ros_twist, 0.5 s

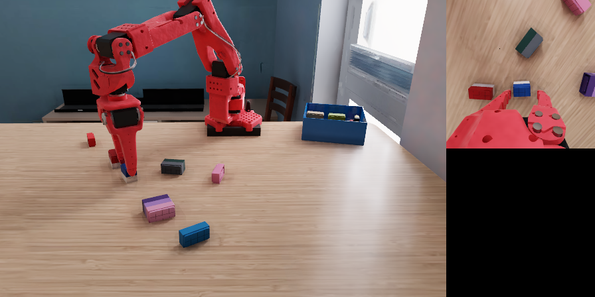R 192 -158 28, 0 0 -100, 88 48 0, 35. Camera 653 -26 238, -92 1 -38, 1 100 0

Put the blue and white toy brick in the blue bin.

twist: {linear: {x: 0.007, y: 0.003, z: -0.002}, angular: {x: 0.00, y: 0.00, z: 0.03}}
gripper: {position: 0.015}
